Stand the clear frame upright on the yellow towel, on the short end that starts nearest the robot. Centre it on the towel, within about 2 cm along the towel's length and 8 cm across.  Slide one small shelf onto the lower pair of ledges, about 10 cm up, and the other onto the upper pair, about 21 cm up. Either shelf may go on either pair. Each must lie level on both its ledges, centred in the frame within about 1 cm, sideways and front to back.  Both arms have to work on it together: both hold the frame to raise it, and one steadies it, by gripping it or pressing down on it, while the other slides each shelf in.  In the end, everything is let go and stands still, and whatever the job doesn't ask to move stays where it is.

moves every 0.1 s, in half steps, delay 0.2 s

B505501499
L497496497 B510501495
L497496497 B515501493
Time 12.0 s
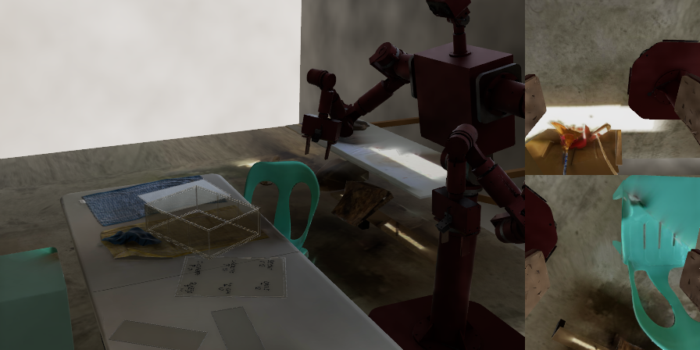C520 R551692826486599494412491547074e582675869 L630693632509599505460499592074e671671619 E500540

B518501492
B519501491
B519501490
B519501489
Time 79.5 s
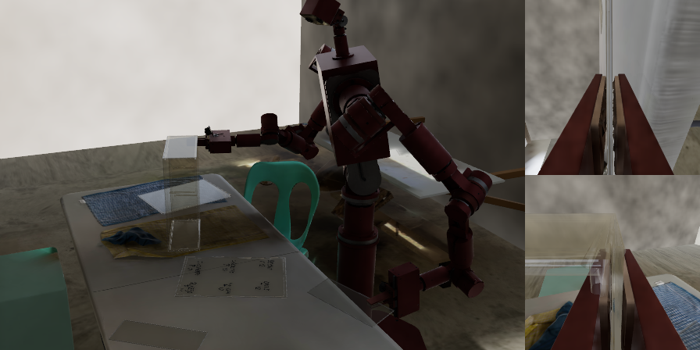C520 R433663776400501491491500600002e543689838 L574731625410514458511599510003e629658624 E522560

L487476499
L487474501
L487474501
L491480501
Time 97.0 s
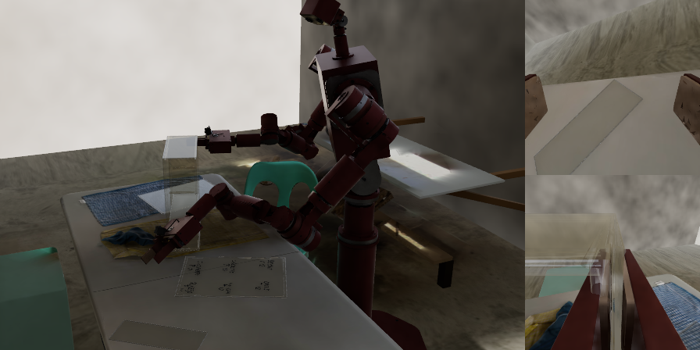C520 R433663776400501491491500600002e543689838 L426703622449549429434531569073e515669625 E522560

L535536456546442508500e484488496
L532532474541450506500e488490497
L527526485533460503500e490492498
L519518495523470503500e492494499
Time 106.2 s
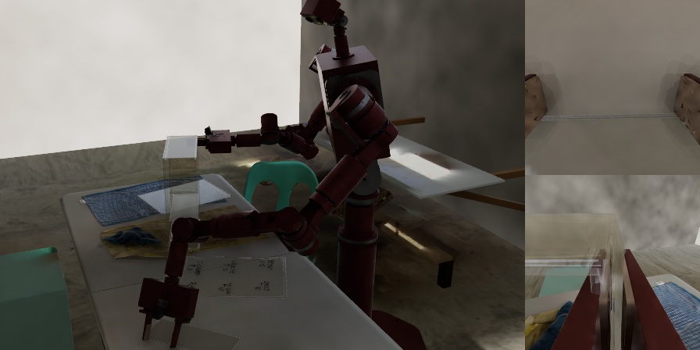C520 R433663776400501491491500600002e543689838 L436737589479588458410499544073e520662602 E522560

L514504523501518498500
L516502524500518500500
L518504525500518500500
L516504524500518500500
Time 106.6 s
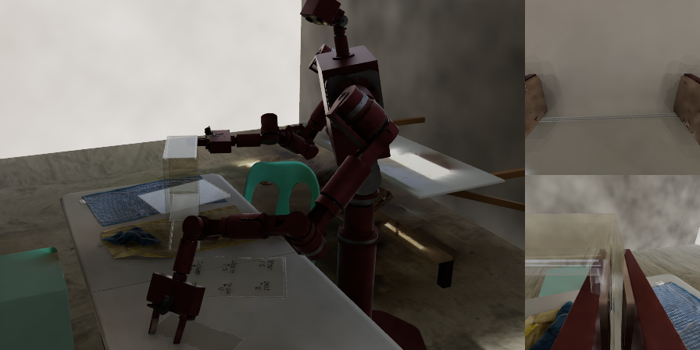C520 R433663776400501491491500600002e543689838 L439737594474588461416500554073e524663599 E522560

L517504522500518500500
L519504523501518498500
L520502521501516498500
L520502521500518500500
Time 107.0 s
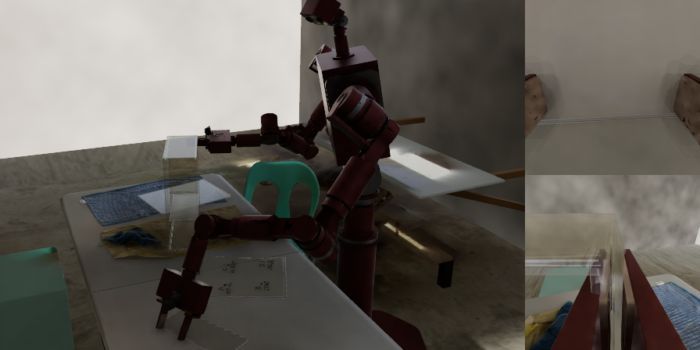C520 R433663776400501491491500600002e543689838 L442737599469588465425500566073e530664595 E522560

L520502519500518500500
L522504520500518500500
L522504520500518500500
L523504518501518498500
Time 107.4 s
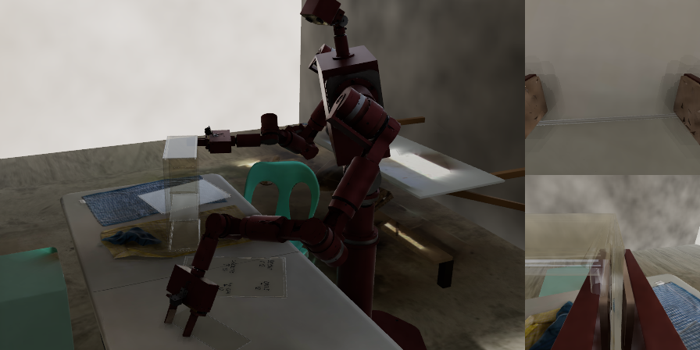C520 R433663776400501491491500600002e543689838 L446737603464588469434500575073e534664592 E522560

L524502516501518498500
L526502517500516500500
L526504517500516500500
L524504516500518500500
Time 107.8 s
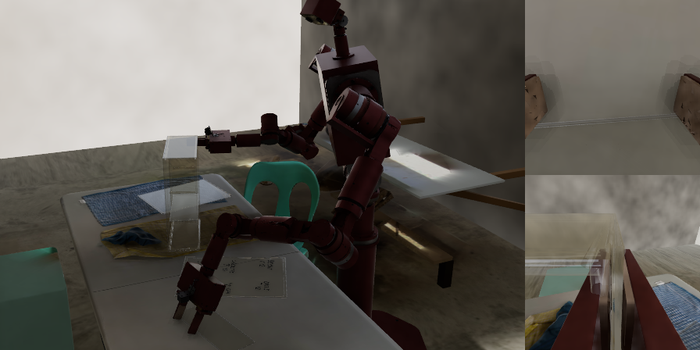C520 R433663776400501491491500600002e543689838 L451737607460588475446500584073e540663588 E522560

L526504515500518500500
L529504514501518498500
L528504511501516498500
L528502511500516500500
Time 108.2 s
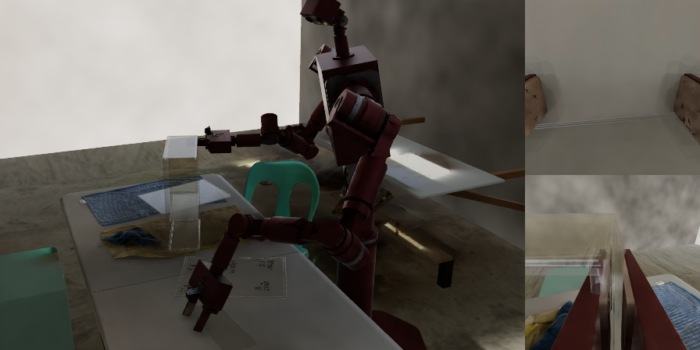C520 R433663776400501491491500600002e543689838 L455737610457588480457499590073e544662584 E522560

L530502512500518500500
L530504510499518497500
L529504507498518499500
L529504509500518500500
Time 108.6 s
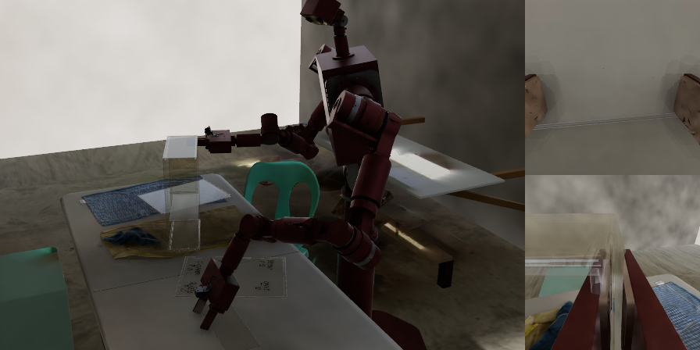C520 R433663776400501491491500600002e543689838 L460737613455588486470500595073e549659581 E522560

L529504507501518498500
L526502504501514498500
L523502503500510500500
L508494501
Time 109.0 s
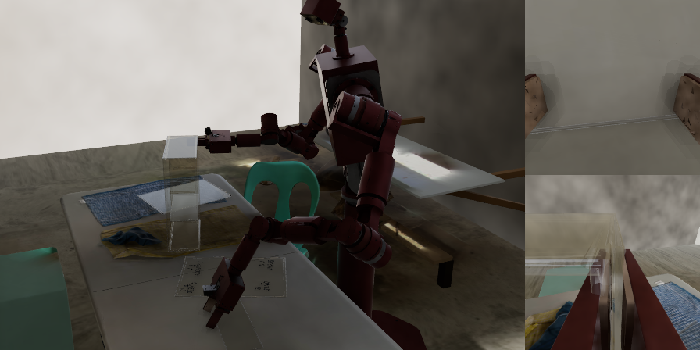C520 R433663776400501491491500600002e543689838 L465737615453588492482499598073e553656577 E522560

L498486499
L496488488
L497492480
L498496478
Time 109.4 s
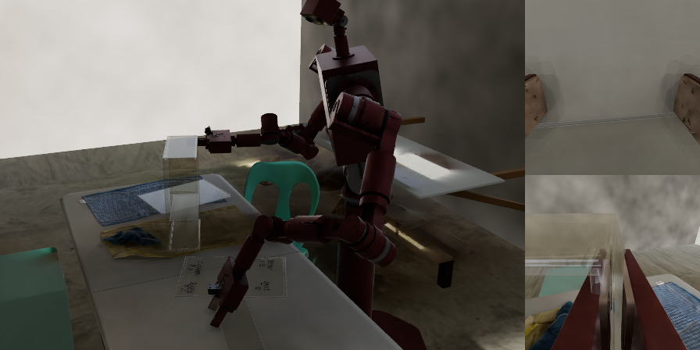C520 R433663776400501491491500600002e543689838 L467736615454589493484500599073e555654575 E522560

L499496480
L500496483
L500498483
L502500484
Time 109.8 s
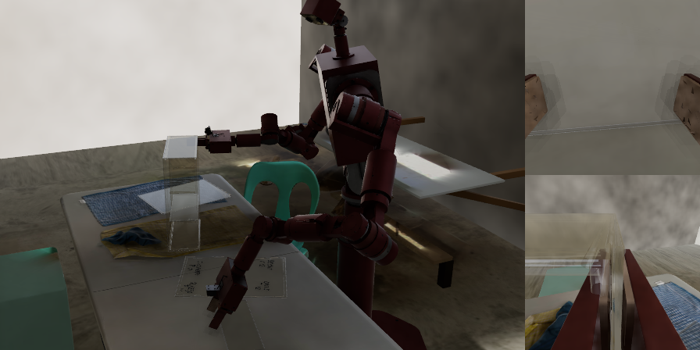C520 R433663776400501491491500600002e543689838 L467735610454589493484500599073e555651573 E522560

L501500486
L501502487
L501502487
L502500490
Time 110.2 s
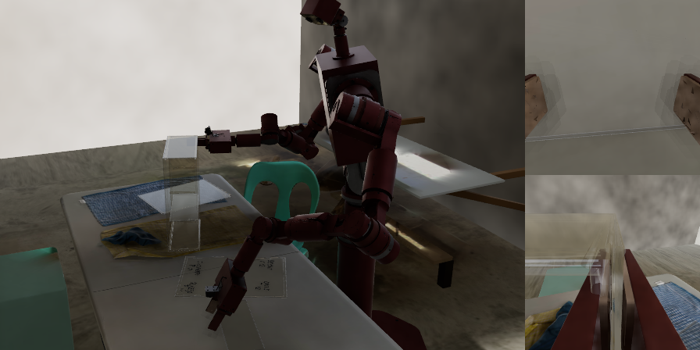C520 R433663776400501491491500600002e543689838 L466734608454588493484500599073e556650572 E522560

L501500492
L501500492
L503502493
L503502493
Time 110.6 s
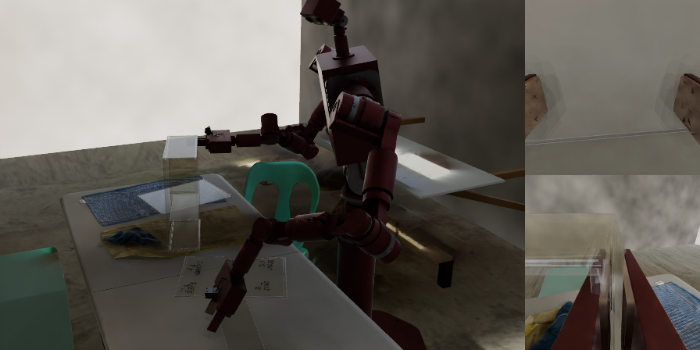C520 R433663776400501491491500600002e543689838 L466734606454588493484500599073e557649572 E522560

L500502494
L500500496
L501500496
L501502496
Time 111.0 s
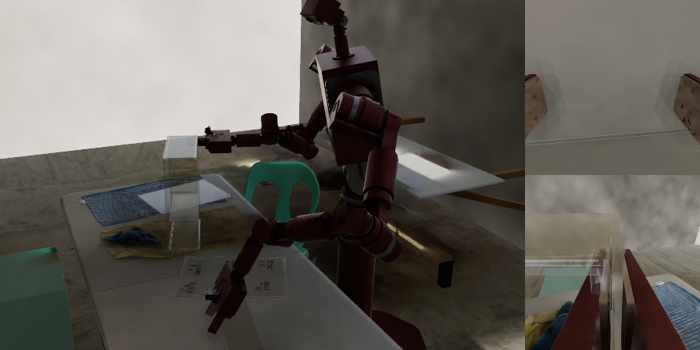C520 R433663776400501491491500600002e543689838 L466734604454588493484500599073e557648571 E522560

L502502494
L502500494
L502500494
L502502494
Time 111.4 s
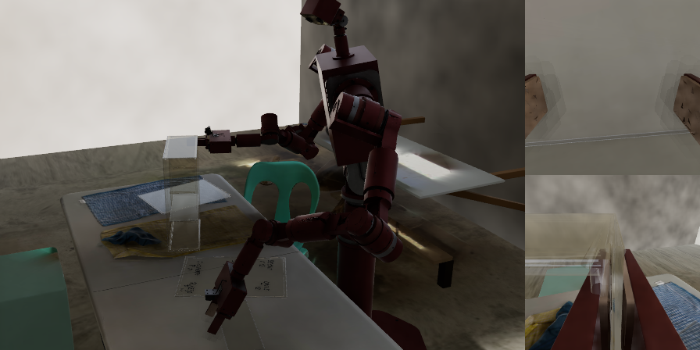C520 R433663776400501491491500600002e543689838 L466734604454588493484500599073e557648571 E522560

L502502494
L501502496
L500502496
L500500494
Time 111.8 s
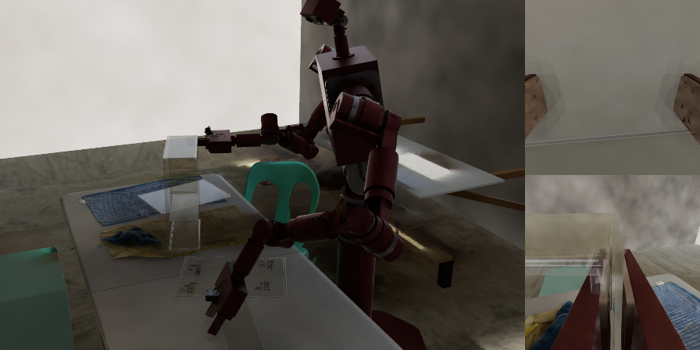C520 R433663776400501491491500600002e543689838 L467734603454588493484500599073e558647571 E522560

hold
hold
hold
hold
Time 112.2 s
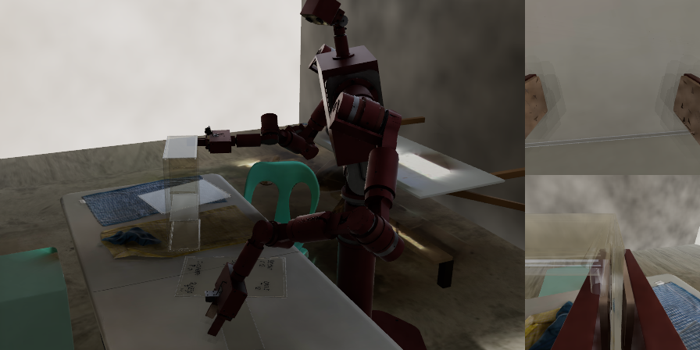C520 R433663776400501491491500600002e543689838 L467734602454588493484500599073e557648571 E522560

L502506512501496498500
L504510523501490498500
L504510527501488498500
L503506519498492499500
L501508507
L502512501
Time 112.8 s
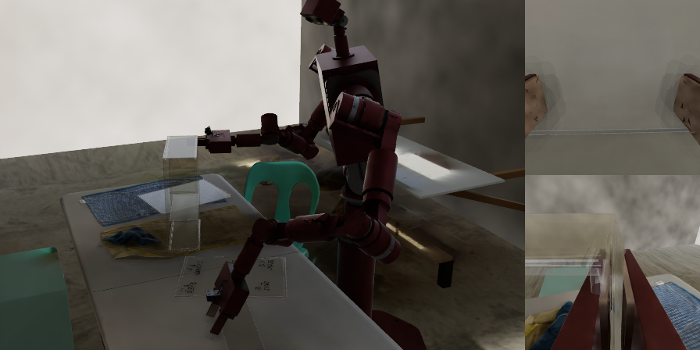C520 R433663776400501491491500600002e543689838 L467736606455589490477500597073e556651573 E522560

L506510500
L507508503
L511508504
L516508504
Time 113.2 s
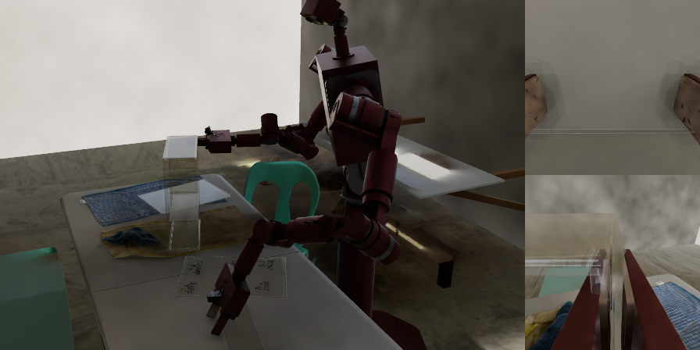C520 R433663776400501491491500600002e543689838 L468737606455589489477501597073e557652573 E522560

L523506507501508498500
L526504510501516498500
L528502511500516500500
L523504507500510500500
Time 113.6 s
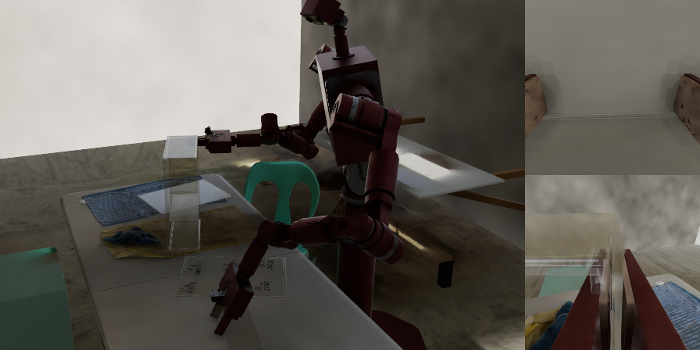C520 R433663776400501491491500600002e543689838 L471737608454588492483500598073e559651573 E522560

L523504507501510498500
L527502507501514498500
L531502508500514500500
L527504507500510500500
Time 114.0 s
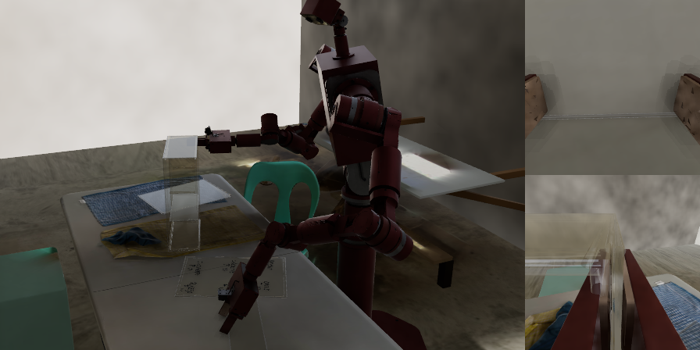C520 R433663776400501491491500600002e543689838 L476737610453588497493500600073e562648570 E522560

L528504505501510498500
L531502504501512498500
L531502504501512498500
L531504504501510498500
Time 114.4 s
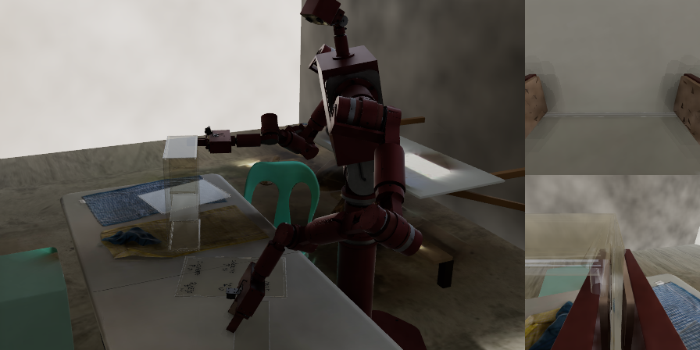C520 R433663776400501491491500600002e543689838 L481737611453588501502499600073e566644568 E522560

L530504501500508500500
L530502499500506500500
L532502500501506498500
L530502499501506498500
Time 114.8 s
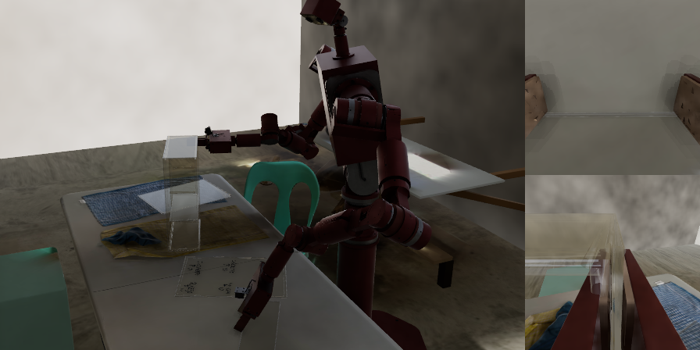C520 R433663776400501491491500600002e544689838 L487737612453588505509499600073e569640566 E522560

L531504497
L532504495498502499500
L532502495
L531502497
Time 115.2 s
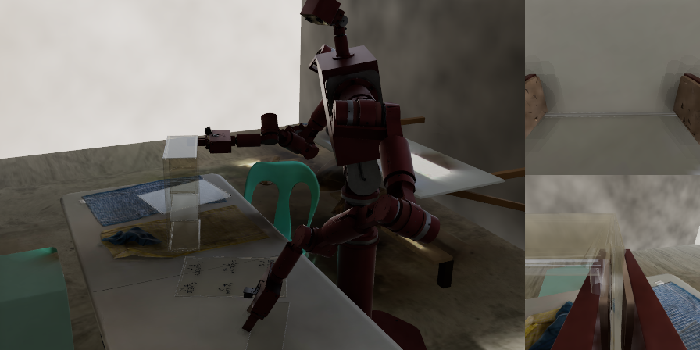C520 R433663776400501491491500600002e544689838 L493737612453588506513500599073e572636565 E522560

L532502495
L530502495
L533504494501498498500
L530502495501496498500e525494501
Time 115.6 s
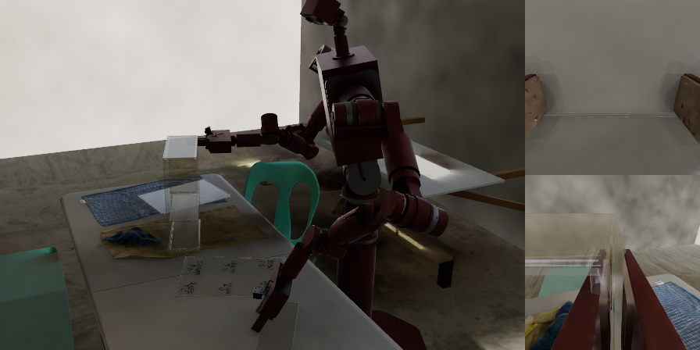C520 R433663776400501491491500600002e544689838 L499737611454588506513500599073e576634564 E522560

L530502495501494498500e527498502
L532504495500492500500
L531502493500492500500
L533504494501492498500
